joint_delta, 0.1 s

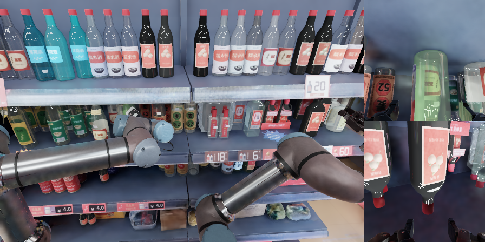R joints -7 -44 62 -161 37 -30, 275 -946 178, 84 38 37, -41 91 0, 54. L joints 16 -88 94 -73 -20 -113, 493 -36 92, 87 38 -30, -40 92 0, 87. Camera -360 -105 538, 87 -17 -46, -19 -98 0

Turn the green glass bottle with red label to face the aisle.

R500500500500500500499 L536495530368512612501
